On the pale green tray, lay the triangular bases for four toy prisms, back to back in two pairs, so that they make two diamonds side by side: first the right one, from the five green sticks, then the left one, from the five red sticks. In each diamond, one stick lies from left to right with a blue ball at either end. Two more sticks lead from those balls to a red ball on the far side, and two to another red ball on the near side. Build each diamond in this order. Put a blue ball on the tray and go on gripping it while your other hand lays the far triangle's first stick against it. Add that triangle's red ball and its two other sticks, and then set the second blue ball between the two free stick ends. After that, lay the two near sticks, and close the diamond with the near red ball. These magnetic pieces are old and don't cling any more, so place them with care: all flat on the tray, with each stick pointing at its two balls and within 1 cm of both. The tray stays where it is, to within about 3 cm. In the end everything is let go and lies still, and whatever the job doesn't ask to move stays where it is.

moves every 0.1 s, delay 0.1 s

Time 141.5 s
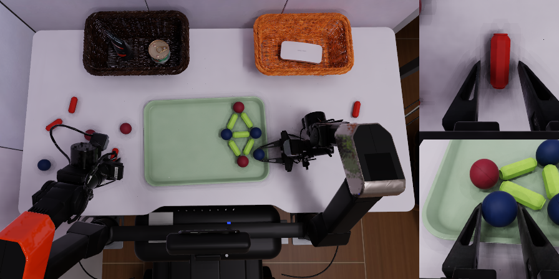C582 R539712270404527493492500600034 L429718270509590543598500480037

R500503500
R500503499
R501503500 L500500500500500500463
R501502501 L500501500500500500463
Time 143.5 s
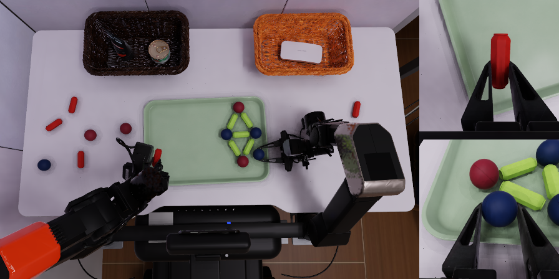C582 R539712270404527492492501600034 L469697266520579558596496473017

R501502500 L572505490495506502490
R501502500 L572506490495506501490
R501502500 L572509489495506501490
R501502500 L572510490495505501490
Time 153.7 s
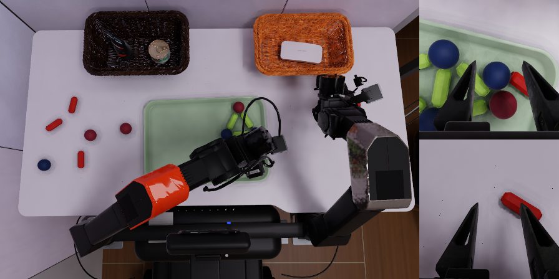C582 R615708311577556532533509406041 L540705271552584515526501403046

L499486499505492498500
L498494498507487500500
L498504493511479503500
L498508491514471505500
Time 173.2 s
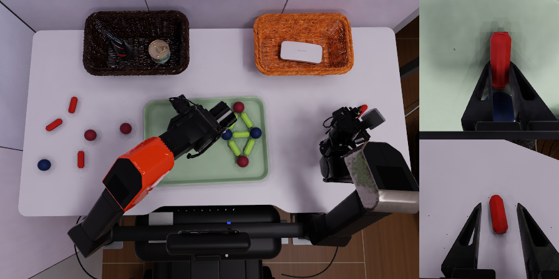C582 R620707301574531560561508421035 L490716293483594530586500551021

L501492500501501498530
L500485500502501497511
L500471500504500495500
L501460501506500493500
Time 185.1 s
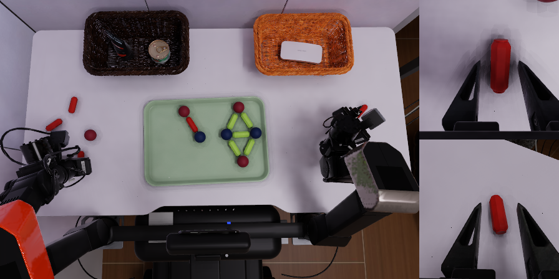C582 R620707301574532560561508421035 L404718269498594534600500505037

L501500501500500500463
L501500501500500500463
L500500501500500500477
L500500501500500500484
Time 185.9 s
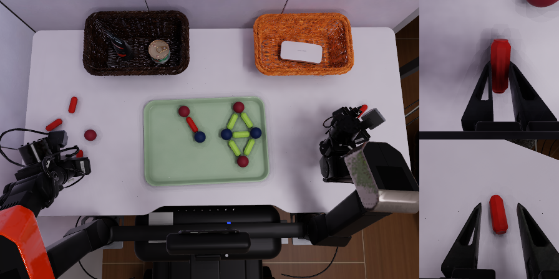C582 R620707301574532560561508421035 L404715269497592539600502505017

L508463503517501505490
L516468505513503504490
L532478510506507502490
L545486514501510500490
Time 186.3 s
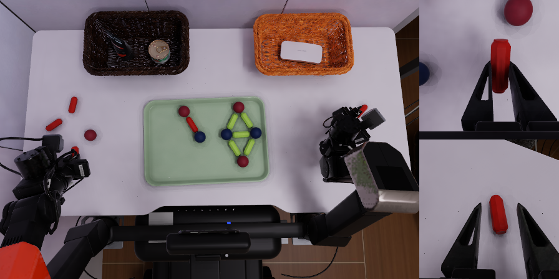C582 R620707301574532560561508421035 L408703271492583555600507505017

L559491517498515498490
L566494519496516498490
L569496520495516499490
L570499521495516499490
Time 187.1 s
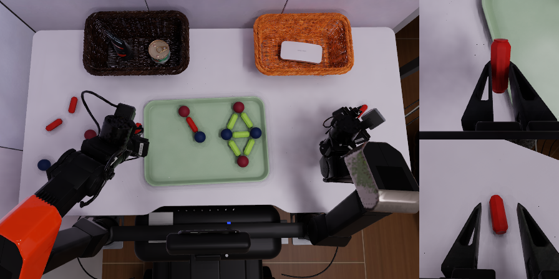C582 R620707301574532560561508421035 L455697287515586549595501470017

L557514516495512500490
L547515513495510501490
L530518508494507502490
L519522505494504503490
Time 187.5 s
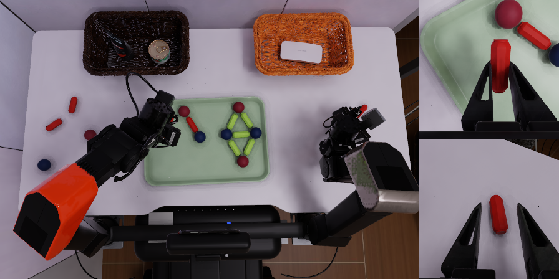C582 R620707301574532560561508421035 L475701294523588542590498456017

L507520501495501503490
L503516499497501503490
L501509498
L500504498
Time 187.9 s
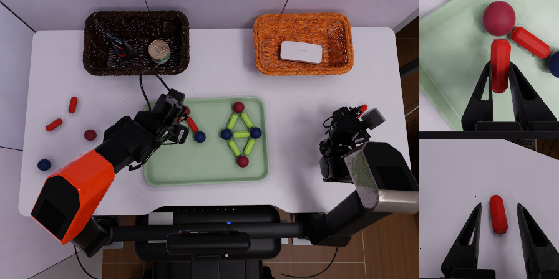C582 R620707301574532560561508421035 L478707295521591536589498454017

hold
hold
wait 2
R500506500498500500500 L500505500499500501490
R500513500497501501500 L500510500498500501490
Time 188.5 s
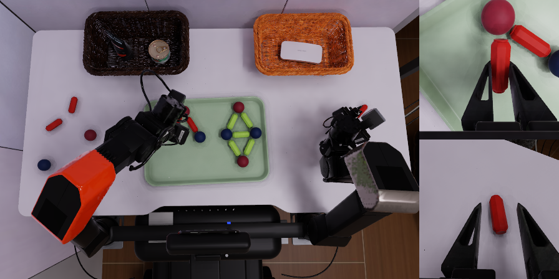C582 R620707301574532560561508421035 L478708294520591536589498454017

R499522500494501501500 L500516500496500502490
R499526500492501501500 L499519500496499503490
R499521501494500500500 L499518501496499503490
R500513501496500500500 L499514501497500503490
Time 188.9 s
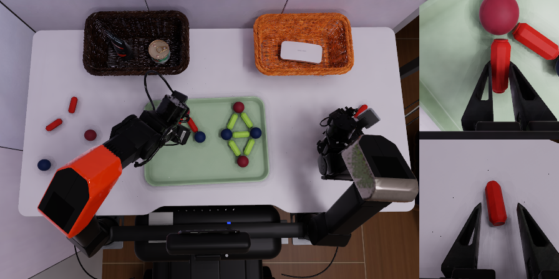C582 R620714301574537556560503420035 L478713294518593532589499454017

R500507501 L499509501
R499502501 L499505501
L499502500
hold
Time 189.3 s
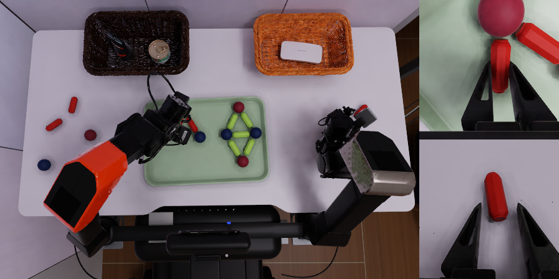C582 R620717301574538555560501420035 L478716294516594531588500453017

hold
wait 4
R500500500500500500464 L499500500499499500520
R500500500500500500464 L499500500499499500520
R500500500500500500478 L500492501501500499516
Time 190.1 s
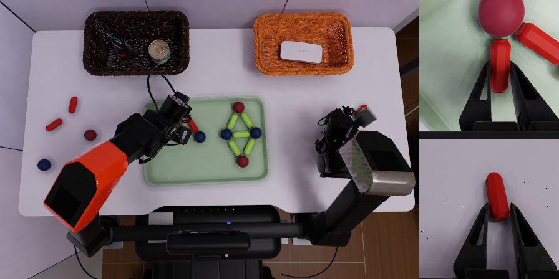C582 R620717301574538555560500420021 L478716294516594531589500454027

R500501500500500500481 L500484501503500497500
R497493498502499500481 L501471501506500495500
R494486496503498500481 L501460501509500493500
R488474492505496500490 L508458500510505492500
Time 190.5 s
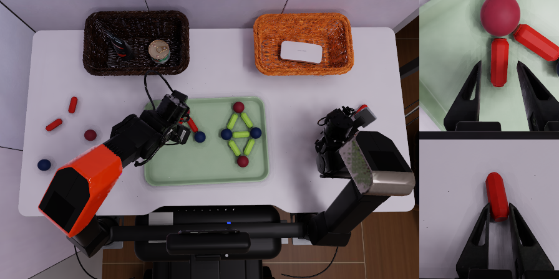C582 R619716301574537556560501420019 L478711294519592534589499454036

R485465489508495500490 L514460499511509493500
R482461494508492500490 L530468497512518493500
R480462499506490501490 L543474496513526494500
R475470512502485503490 L555477494516534494500
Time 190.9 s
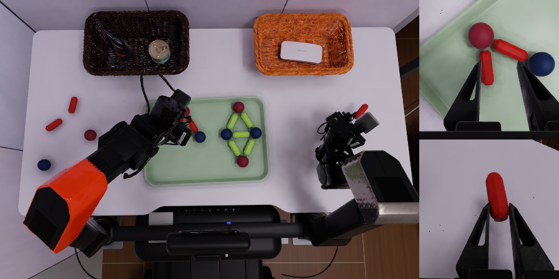C582 R613705298569534564566506425019 L485698295533584543579500439036

R472475523499480505490 L562478494518538493500
R465478526494474507490 L565483493517540493500
R459480525490470508490 L564487494517539494500
R455477517490469509490 L564492494517539494500
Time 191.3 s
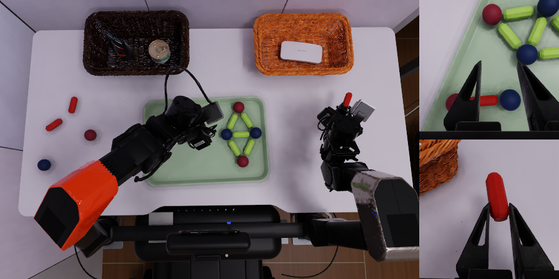C582 R600700306542546578586506450019 L508689293562570536536515408036

R454478510489469510490 L565496493517539495500
R453482499487469512490 L558501495515534496500
R453485493485470513490 L550505495512529497500
R454489485483471515490 L538509497507520498500
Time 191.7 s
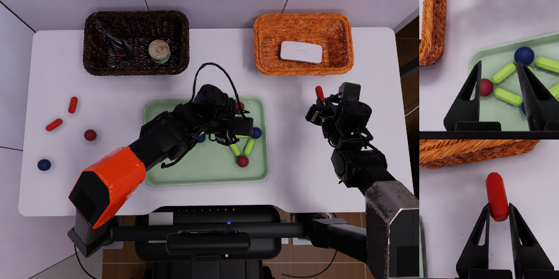C582 R580694307497565576598515491019 L531685291580558515490538408036

R454492481481472517490 L531510498504513499500
R457496476477475521490 L521511498502506500500
R458500474474477523490 L514509497
R467503477474483522490 L507506497
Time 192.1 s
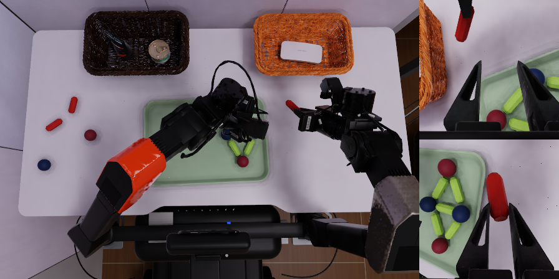C582 R561691297453576546588542521019 L541688291583556506476544413036

R473505481475488520490 L504501498
R483505488481493514490 L502498498
R490505493487497509490 L502498498
R496503497494499504490 L502498498
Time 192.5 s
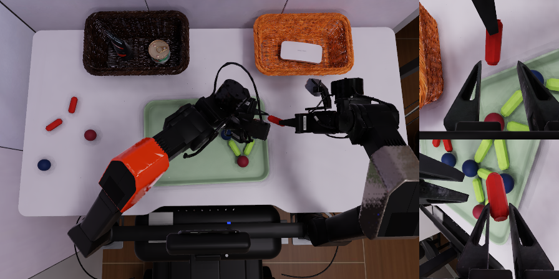C582 R551691290431571515572567517019 L542689291582556506476544413036

L502499498
L501499498
hold
hold
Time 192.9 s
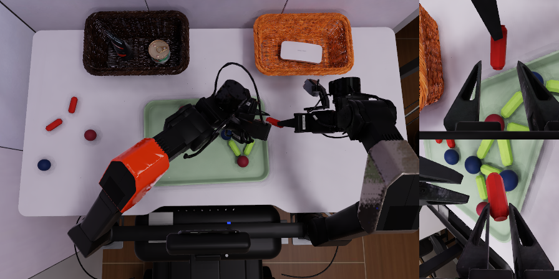C582 R551692289430570512571569515019 L542689291583556505476544413036

hold
L505504500500501499500
L510508500
L516513500
L519516500
L515513500
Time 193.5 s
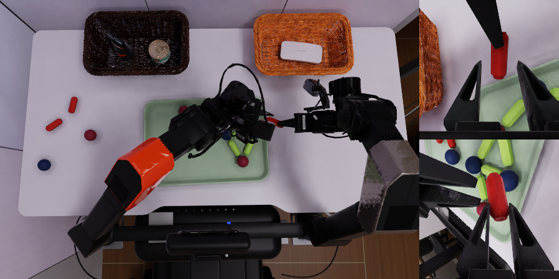C582 R551692289429570512571569515019 L546691291583555505476545414036

L509511500
L503506501
L501502501
hold
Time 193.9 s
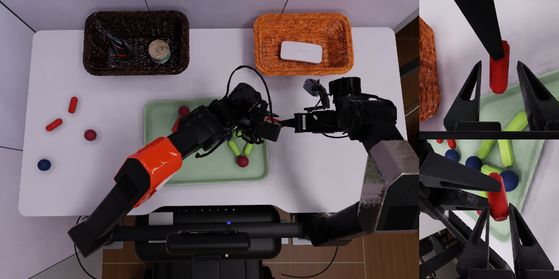C582 R551692289429570512571569515019 L549694291583555505476545414036

hold
hold
hold
L500501500500500500465
L500501500500500500465
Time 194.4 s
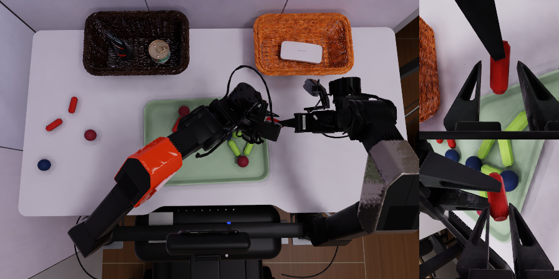C582 R551692289429570512571569515019 L549694291583555505476544414029

L500500500500500500478
L500500500500500500483
L500500500500500500483
L500501500500500500483
R500500500500500500517
R500500500500500500518
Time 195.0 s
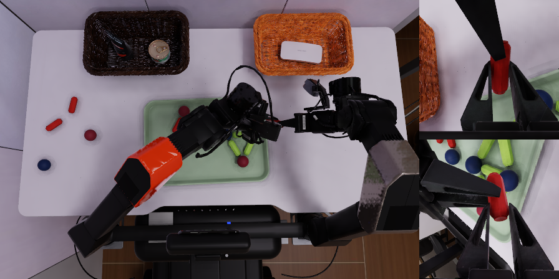C582 R551692289429570512571569515019 L549694291583555505476545414018

R503496500500500500515 L496504503
R507492499 L492507507
R511490498 L487509510
R512490497500500499500 L483509515
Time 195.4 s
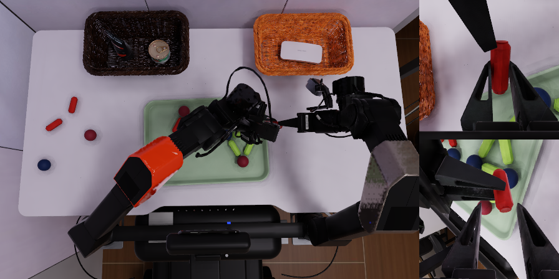C582 R553690289429570512571569516035 L548697291583556504475543414018

R513493492504502493500 L477501510499497502490
R514496488508503487500 L472495503497494504490
R523495479514506479500 L457488496495491508490
R531494474519508474500 L443485493494489512490
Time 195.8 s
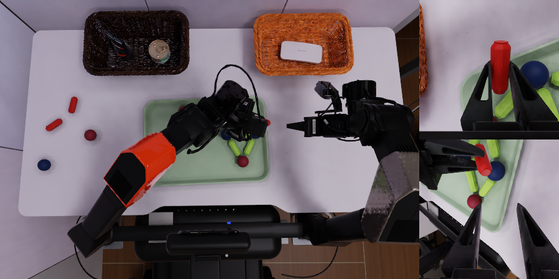C582 R559689286439577519580558517035 L539700293579560506477539411018

R538494469521512471500 L428486492493486515490
R542496467521515470500 L422487490492484516490
R538500469517515475500 L420494489491484516490
R533502473514514480500 L422499489492484516490
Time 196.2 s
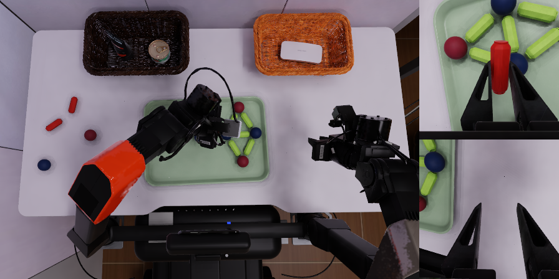C582 R575689277479586546598518511035 L513699289562578510487523404018

R522503481509510487500 L432505491493486514490
R513502486506506492500 L443508492493489512490
R506500494503503496500 L463512496494492509490
R502501497 L477516498495495507490
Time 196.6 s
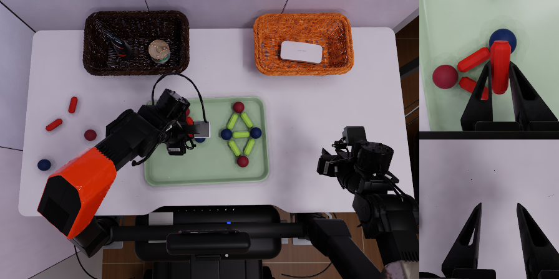C582 R583690271499582557600501499035 L489702285544589510500511401018

L490515499496498504490
L495514501497499503490
L498509502
L498504501
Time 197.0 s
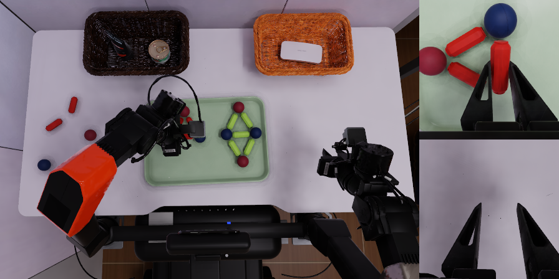C582 R584690271500582558600500499035 L485707284539592507503507400018

L498501501
L498500502
L499499502
L499499502
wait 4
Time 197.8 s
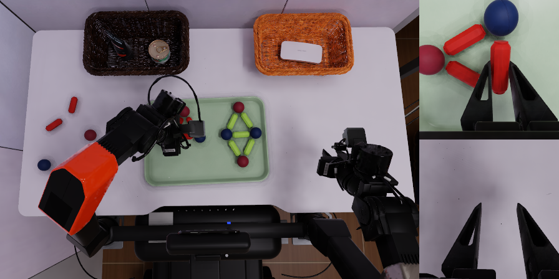C582 R584691270501582558600500499035 L484708284538592507503506400018

L501505500499500501490
L501510500
L502516499497500502490
L502519498496501503490
L502517498496501503490
L501514499496501502490
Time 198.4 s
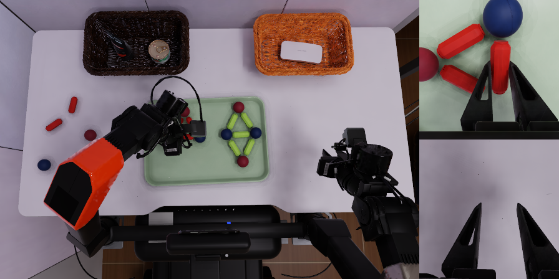C582 R584691270501582558600500499035 L484713284536593504503503400018

L501508500
L501505499
L501502499
hold
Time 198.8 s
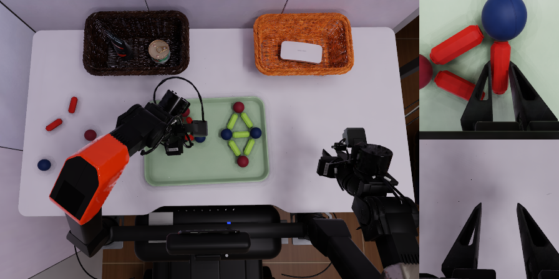C582 R584691270501582558600500499035 L485716284535594502502501400018

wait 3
L501501499499500501537
L500501499499500501537
L500493500502500499530
L500484500504500497510
L500470500507500495500
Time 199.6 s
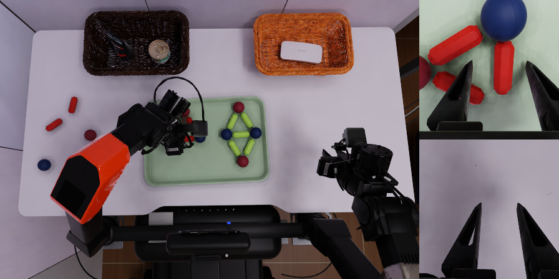C582 R584691270501582558600500499035 L485715284535594501502501400053

L501461501509500494500
L493461500509495494500
L485466498508491494500
L468477495507484495500
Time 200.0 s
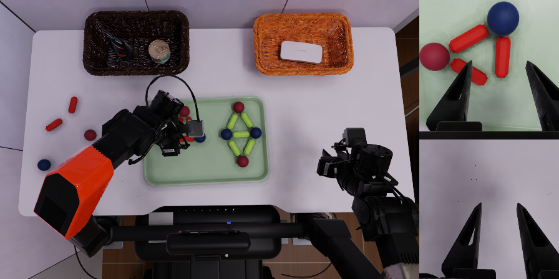C582 R584691270501582558600500499035 L484704284541591511506509401054

L454485494506477496500
L439489491505470496500
L432489489506466496500
L427489488507464496500
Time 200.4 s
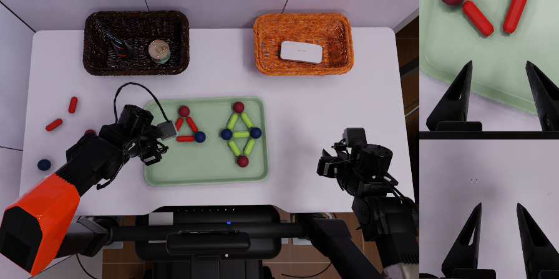C582 R584691270501582558600500499035 L466701282537588530540514409054

L428490488507464496500
L428492488507463495500
L428494488507463496500
L427497488506463496500
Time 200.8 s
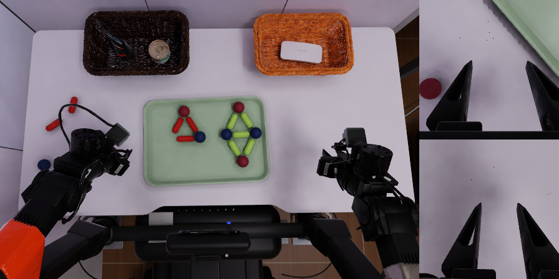C582 R584691270501582558600500499035 L438699277521584550579515441054

L427499488506463496500
L427501487506462496500
L426503487506461497500
L427505487505461497500
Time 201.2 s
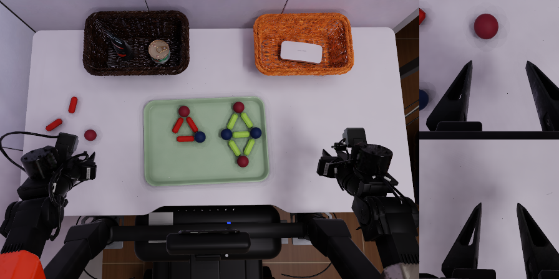C582 R584691270501582558600500499035 L411700272497580561598513487054

L427507486504462496500
L436508487503467496500
L445510488502471496500
L464513492499481496500
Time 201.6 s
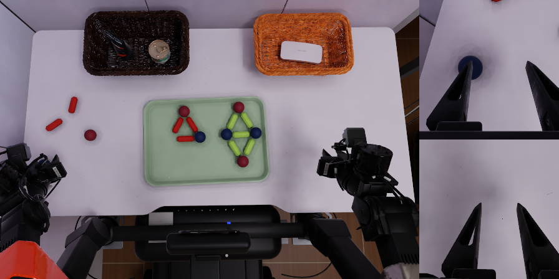C582 R584691270501582558600500499035 L385702268472576559594508534054

L477515494497488495500
L489515496496494495500
L495512498496497496500
L499507500498499498500
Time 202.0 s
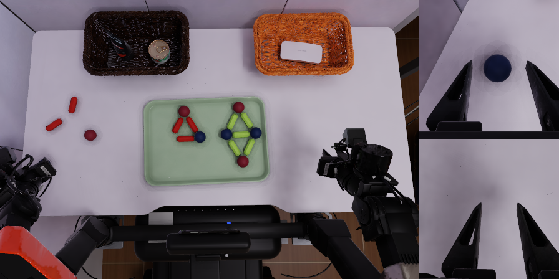C582 R584691270501582558600500499035 L377707266469580552588504547054

L499503500
hold
hold
hold
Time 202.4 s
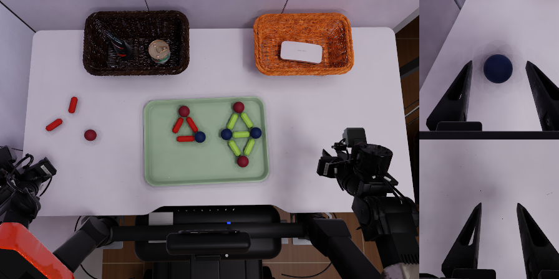C582 R584691270501582558600500499035 L377708266470580551588503547054

L500506499497500499500
L501512499495500497500
L501519500494500494500
L502522501493501493500
L502518501494501494500
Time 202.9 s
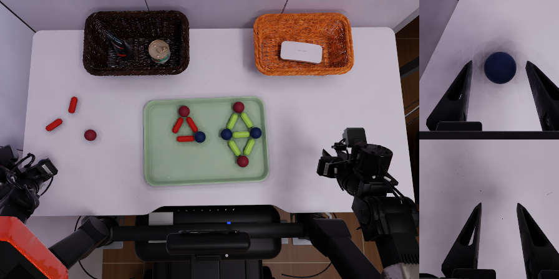C582 R584691270501582558600500499035 L377712265473584546588502548054

L501512501496501496500
L501506501
L501502501
hold
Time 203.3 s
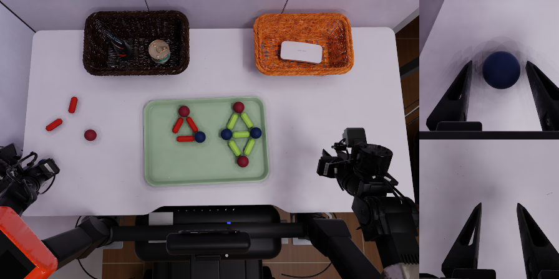C582 R584691270501582558600500499035 L377717265477588542588500547054

hold
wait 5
L500500500500500500460
L500500500500500500460
L500501500500500500460
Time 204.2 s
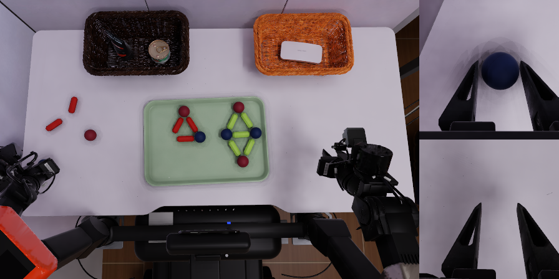C582 R584691270501582558600500499035 L377717265477588543588500547038

L500501500500500500466
L500493500502500502466
L500484500505500505466
L500472501509500509490
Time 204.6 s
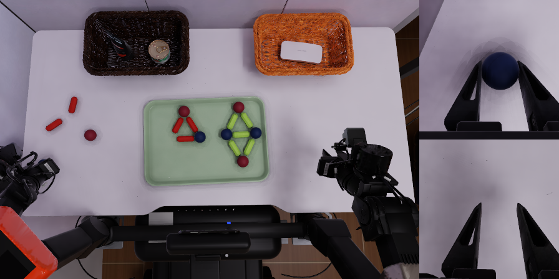C582 R584691270501582558600500499035 L377716265476587543588500547035

L500463501511500511490
L509466503509505510490
L518472504507508508490
L536481507502516505490
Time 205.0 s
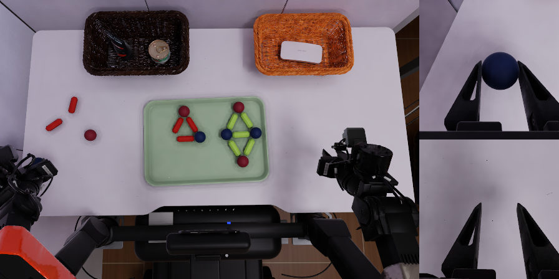C582 R584691270501582558600500499035 L379705266470579553590505543035

L549486509498521503490
L562489512496527503490
L568489514496530502490
L573491514495532502490
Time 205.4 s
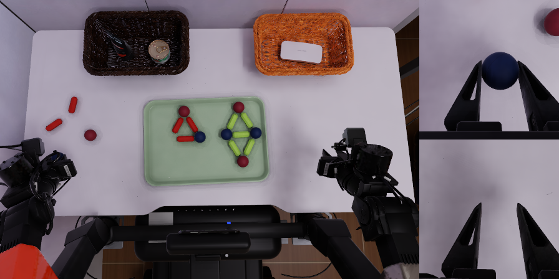C582 R584691270501582558600500499035 L399701270483581557598510515035

L573492513495532502490
L574496513494533501490
L573500513493532501490
L572504513493531502490
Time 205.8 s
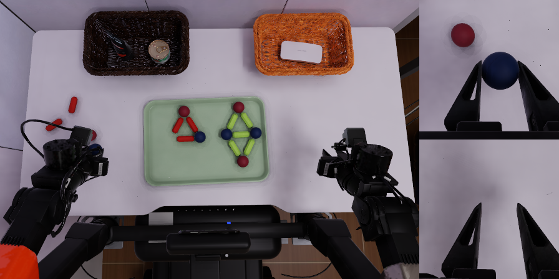C582 R584691270501582558600500499035 L426698275505584554595512472035

L572506513493531502490
L572508512492531502490
L571510513492530502490
L562511511493526503490
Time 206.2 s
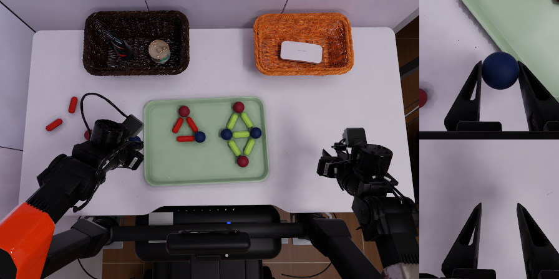C582 R584691270501582558600500499035 L454699280524588540575509434035

L553512510494521503490
L535514507494514503490
L522517505494509503490
L509517502495504503490
